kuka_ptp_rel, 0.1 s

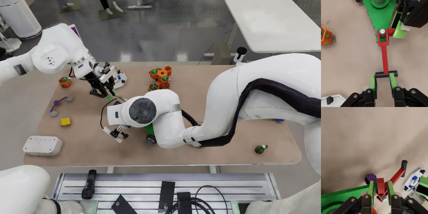R joints 32 17 24 -119 -60 159 -41, 387 163 77, 47 33 -82, 40 75 53, 28. L joints -107 -69 82 -124 44 106 68, 475 240 99, -20 -40 -90, -91 42 1, 28. Camera -10 -1 721, 56 2 -83, 0 -100 -2

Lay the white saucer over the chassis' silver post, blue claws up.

R: GRIP(28.4)
L: PTP_REL {A1 2.81, A2 1.74, A3 -1.66, A4 -2.07, A5 1.03, A6 3.04, A7 -5.59}
L: GRIP(37.9)
